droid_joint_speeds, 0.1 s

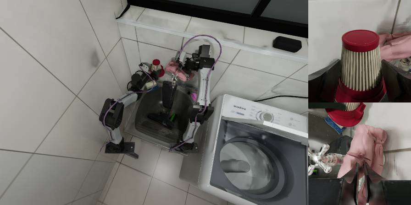R joints -8 112 131 -73 -47 -71, 461 -193 316, 50 67 -55, 86 -34 37, 9. L joints -23 106 68 53 15 -4, 500 -32 286, 76 -60 24, -62 -79 0, 73. Camera -128 -37 970, 46 2 -89, 1 -100 -2

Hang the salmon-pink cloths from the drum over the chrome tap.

[0.00, 0.00, 0.00, 0.00, 0.00, 0.00, 0.97, 0.00, 0.00, 0.03, -0.06, 0.02, 0.00, 0.54]
